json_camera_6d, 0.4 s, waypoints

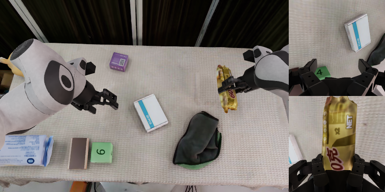R 315 -19 808, -42 34 84, 91 11 40, 51. L -135 44 736, 43 46 78, 90 -18 -39, 85. Camera 843, 1 -36 -93
{"right": {"position": [0.315, -0.019, 0.808], "rotation": [-0.040, -0.935, 0.353, 0.908, 0.113, 0.403], "gripper": 0.051}, "left": {"position": [-0.135, 0.044, 0.736], "rotation": [0.037, -0.870, 0.492, 0.903, -0.183, -0.390], "gripper": 0.085}}

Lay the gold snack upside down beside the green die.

{"right": {"position": [0.158, -0.034, 0.788], "rotation": [-0.019, -0.937, 0.349, 0.728, 0.226, 0.648], "gripper": 0.011}, "left": {"position": [-0.122, -0.032, 0.746], "rotation": [0.048, -0.890, 0.453, 0.723, -0.282, -0.630], "gripper": 0.085}}
